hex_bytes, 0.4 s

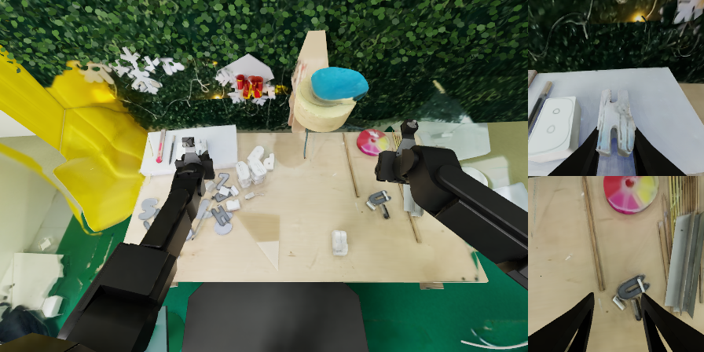R 307 526 300, 5 91 41, 99 1 -15, 46. L -203 603 410, -2 41 91, 100 1 2, 31. Base. Camera 656, -1 88 48, 100 1 0

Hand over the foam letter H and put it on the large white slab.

8098007FE80080080088B8018108028017FF7E07C5800800800
